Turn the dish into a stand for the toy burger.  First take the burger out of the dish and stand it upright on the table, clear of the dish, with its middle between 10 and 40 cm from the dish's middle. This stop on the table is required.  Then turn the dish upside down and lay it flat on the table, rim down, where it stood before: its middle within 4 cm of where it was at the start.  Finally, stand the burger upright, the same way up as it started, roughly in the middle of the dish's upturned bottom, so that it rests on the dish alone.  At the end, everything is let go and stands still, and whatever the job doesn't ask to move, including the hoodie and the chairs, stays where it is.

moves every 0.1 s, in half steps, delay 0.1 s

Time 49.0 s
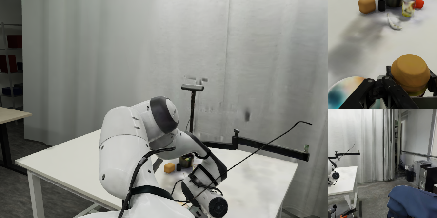C515 R538678532492545589600501509049e484557429

R421472471505498497490e459454476
R427474472505498497490
R439474474
R459474476505500497490
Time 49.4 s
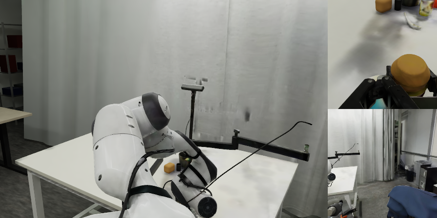C515 R527678530489545589599502512049e479555428

R471480478505502497490
R477486479506502497490
R476490481506502497490
R474492480505502497490
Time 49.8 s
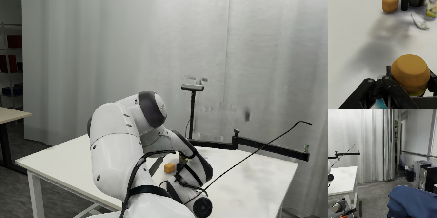C515 R522677529487545588599501513049e476553427

R474494482
R476492485
R482494487
R488498486
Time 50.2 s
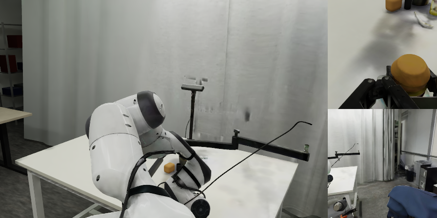C515 R519678529487545588599501514049e475553427

R492498487505502497490
R494496487505502497490
R495496489505504497490
R495494489504504499490
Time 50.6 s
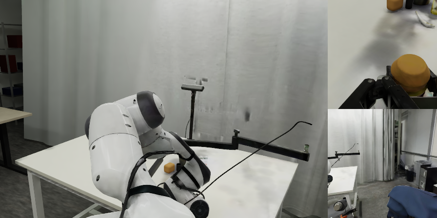C515 R519679528487545588599501514049e475553427

R495494489
R495494489
R495494491
R495494491
R497494494
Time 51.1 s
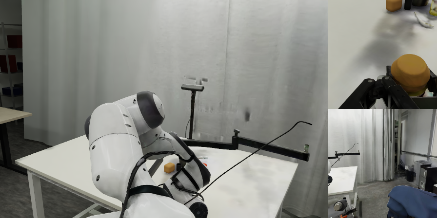C515 R518679528488543589599500513049e475553427

R499494496
R500494498
R502494500
R502496502
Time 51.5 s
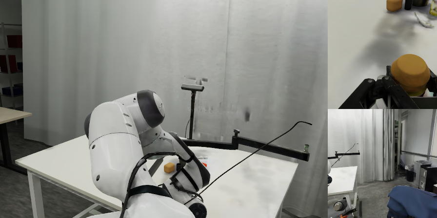C515 R518679527488543589599500513049e475552426

R502498502
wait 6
R500506502
R500510502
R502510502
R502508502
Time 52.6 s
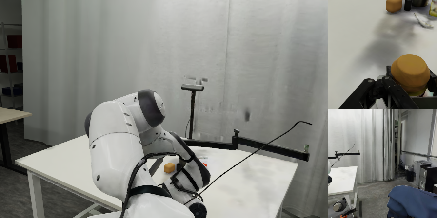C515 R518678527488543590599501513049e475552426

R502506502500500498539
R501506504500500498539
R501506504500500498539
R501506504500500500531
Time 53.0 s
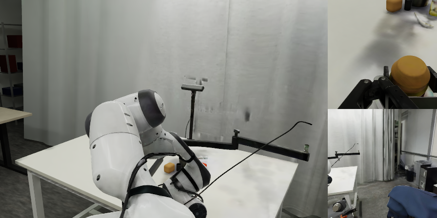C515 R518678526489543590599500513062e475552426

R501506504500500500522
R501506504500500500512
R501506504
R502506502
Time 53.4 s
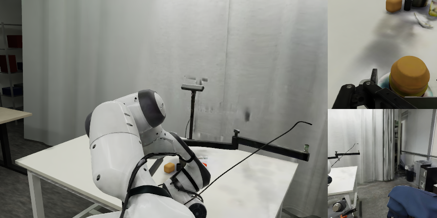C515 R518678527489543590599500512088e475552426

R500508502
R500506502
R500504502
hold
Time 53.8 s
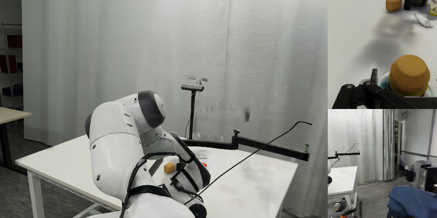C515 R518679527489543590599500512088e475553426

hold
hold
R503492478
R506488458
R508482439502500500500
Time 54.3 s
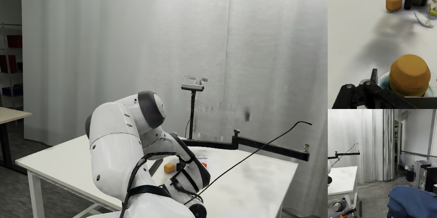C515 R518680527489543590599500513088e475553427

R508476428506500501500
R504470428508498501500
R501466436508500501500
R500466443508500501500
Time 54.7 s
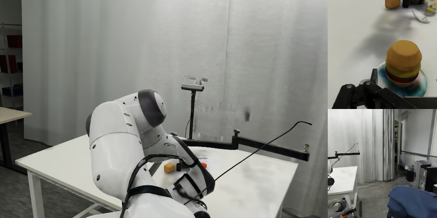C515 R520680519488542590599500513088e476552426

R498466453506500499500
R497468459506500499500
R497470463
R497472465506500501500
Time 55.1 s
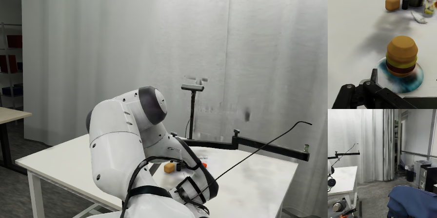C515 R521679514488539591599500513088e476550425

R499474466
R498476467
R500476472
R499476478
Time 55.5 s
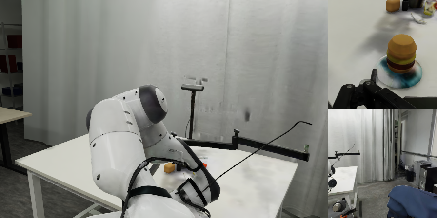C515 R521678512488538592599500513088e477549425

R498478484
R496478485
R496480485
R498482486
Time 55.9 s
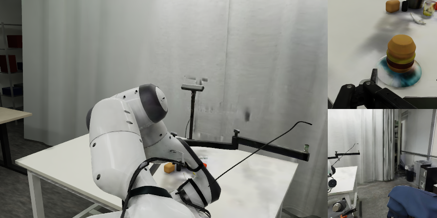C515 R521677511488538592599500513088e477548424

R497486490
R499492494
hold
hold
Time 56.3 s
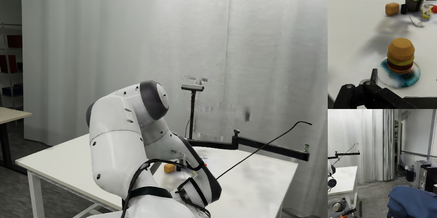C515 R521675509488537592599500512088e477545423

R498506502
R498506502
R498506502
R498506502
R498506502
R500506502
R500506502
R502506502
